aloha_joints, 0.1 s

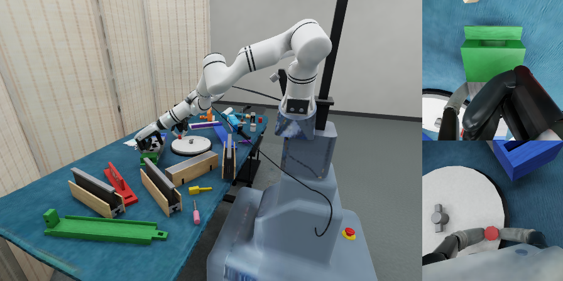R joints 91 -111 1 -26 58 20 -71, 562 -36 36, -11 51 -85, 98 -7 -16, 18, tips -2 96 119, -15 113 148, -15 87 76, -34 79 72, -51 80 66. L joints -70 -99 -29 -57 -22 60 77, 549 225 67, 7 -24 -97, 92 40 -3, 64, tips 5 81 136, 19 137 152, 21 87 84, 37 78 73, 54 80 67. Camera 1 906 486, 34 -85 -40, -93 -37 -1
[-1.220, -1.724, -0.513, -0.991, -0.381, 1.039, 1.347, 0.61, 0.005, 0.081, 0.136, 0.019, 0.137, 0.152, 0.021, 0.087, 0.084, 0.037, 0.078, 0.073, 0.054, 0.080, 0.067, 1.585, -1.938, 0.024, -0.461, 1.006, 0.351, -1.233, 0.17, -0.002, 0.096, 0.119, -0.015, 0.113, 0.148, -0.015, 0.087, 0.076, -0.034, 0.079, 0.072, -0.051, 0.080, 0.066]

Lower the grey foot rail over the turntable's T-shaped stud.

[-1.134, -1.598, -0.482, -1.168, -0.326, 0.909, 1.376, 0.17, 0.005, 0.081, 0.136, 0.019, 0.136, 0.152, 0.021, 0.087, 0.084, 0.037, 0.078, 0.072, 0.054, 0.080, 0.067, 1.585, -1.938, 0.024, -0.461, 1.007, 0.351, -1.233, 0.00, -0.002, 0.097, 0.118, -0.015, 0.112, 0.148, -0.015, 0.087, 0.076, -0.034, 0.079, 0.072, -0.051, 0.080, 0.066]
